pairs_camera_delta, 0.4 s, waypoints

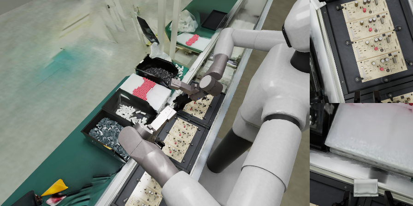R 108 14 960, -56 37 75, 22 -80 55, 53. L 20 170 760, 32 26 91, 71 56 -42, 20. Camera 829, 0 -59 -81

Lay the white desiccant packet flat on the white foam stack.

R: position x=-13 y=+13 z=+25 rotation rx=-0.2 ry=+0.1 rz=+0.1 grip=+1 | L: position x=+0 y=+0 z=+0 grip=-1
